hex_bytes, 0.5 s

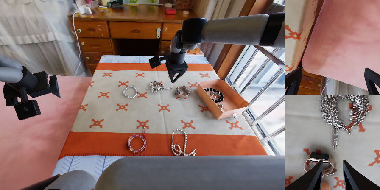R 137 366 450, 0 100 1, -10 -1 99, 28. L -340 332 295, -10 97 23, -90 1 -44, 89. Base. Camera 438, 0 73 69, 100 0 0

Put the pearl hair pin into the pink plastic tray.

86D82180F7FA800841B02800800800800800800029800800800
